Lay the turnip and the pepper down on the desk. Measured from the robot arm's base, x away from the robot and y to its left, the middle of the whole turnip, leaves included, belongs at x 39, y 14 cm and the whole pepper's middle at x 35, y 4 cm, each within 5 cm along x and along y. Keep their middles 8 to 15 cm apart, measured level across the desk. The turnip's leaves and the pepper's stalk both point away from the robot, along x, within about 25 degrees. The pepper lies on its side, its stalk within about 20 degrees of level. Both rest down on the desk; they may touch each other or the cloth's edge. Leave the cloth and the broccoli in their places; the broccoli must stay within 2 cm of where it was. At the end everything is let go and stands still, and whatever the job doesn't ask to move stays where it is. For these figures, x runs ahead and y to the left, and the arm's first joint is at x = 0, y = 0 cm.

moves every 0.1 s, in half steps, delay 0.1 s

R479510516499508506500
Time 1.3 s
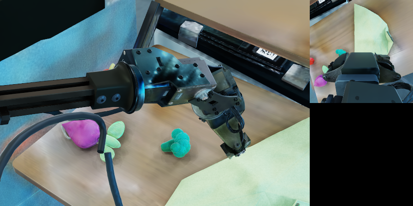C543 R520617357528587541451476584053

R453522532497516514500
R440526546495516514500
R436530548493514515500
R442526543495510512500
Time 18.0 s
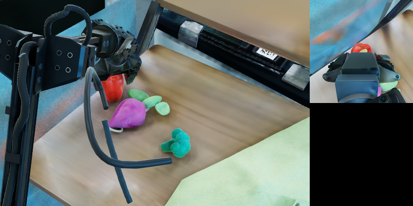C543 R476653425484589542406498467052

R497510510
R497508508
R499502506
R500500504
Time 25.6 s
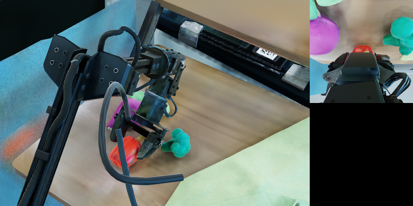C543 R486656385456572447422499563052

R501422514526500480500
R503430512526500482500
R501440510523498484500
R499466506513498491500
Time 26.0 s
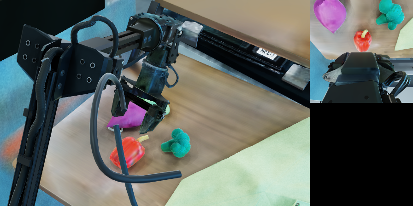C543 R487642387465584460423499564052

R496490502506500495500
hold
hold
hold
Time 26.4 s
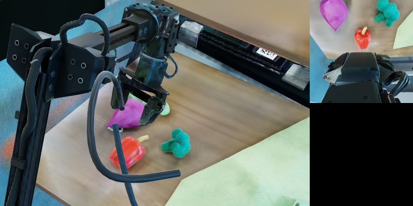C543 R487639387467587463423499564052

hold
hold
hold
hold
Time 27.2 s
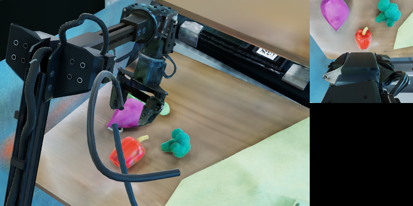C543 R487640388468587463423499564052

hold
hold
hold
hold
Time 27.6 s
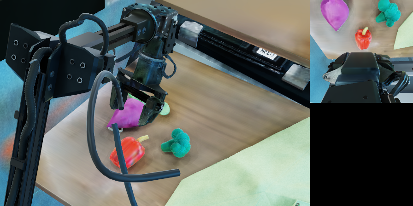C543 R487640388468587463423499564052

hold
hold
hold
hold
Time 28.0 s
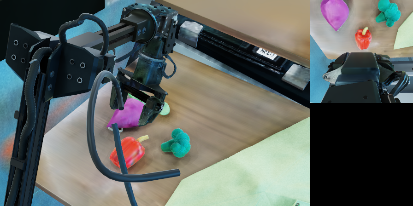C543 R487640388468587463423499564052

done
